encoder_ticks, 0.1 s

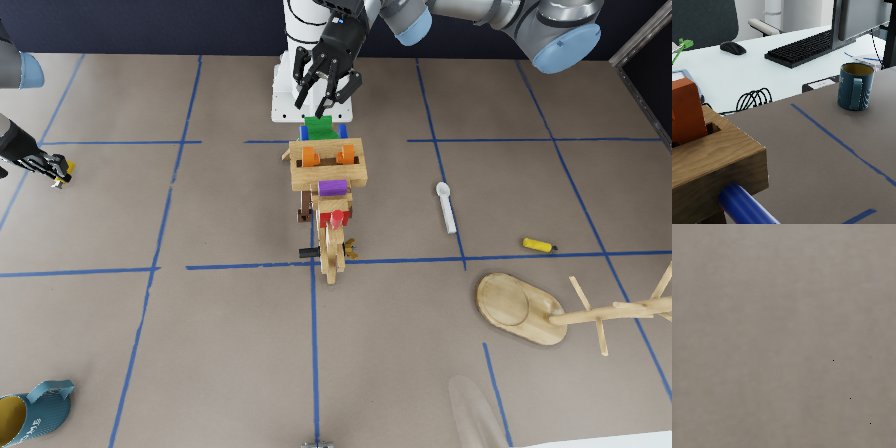R joints 51 -109 97 -46 122 56, 341 -671 38, 0 0 -100, -13 -99 0, 22. L joints -8 -119 -116 -126 -51 -36, 380 -1 304, 72 -48 -49, -55 -84 2, 42. Camera 807 5 703, -41 7 -91, 6 100 5
2628,805,3153,1521,3432,2686,22,1953,694,724,615,1471,1633,42

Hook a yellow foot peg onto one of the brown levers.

2635,798,3165,1511,3436,2680,0,1953,694,724,615,1471,1633,42
